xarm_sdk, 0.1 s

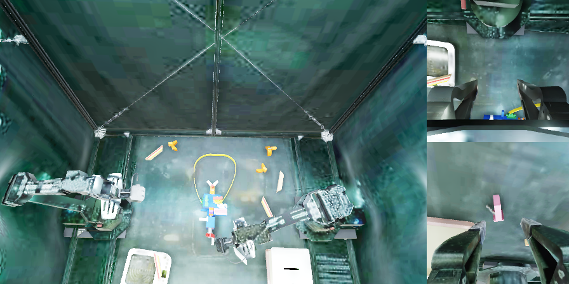R -102 -148 77, 6 -24 -97, 97 26 -1, 38. L 2 336 276, 1 -9 -100, 100 2 1, 51. Camera -226 20 1231, 44 -2 -90, 1 -100 2
right.set_servo_cartesian([-101.8, -147.7, 76.9, -179.7, 14.6, 105.0])
right.set_gripper_position(626)
left.set_servo_cartesian([2.2, 336.1, 276.2, 179.3, 5.0, 90.9])
left.set_gripper_position(837)

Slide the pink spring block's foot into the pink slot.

right.set_servo_cartesian([-105.7, -154.5, 76.5, -179.0, 15.0, 107.2])
right.set_gripper_position(646)
left.set_servo_cartesian([2.1, 336.1, 276.2, 179.3, 5.0, 90.9])
left.set_gripper_position(849)
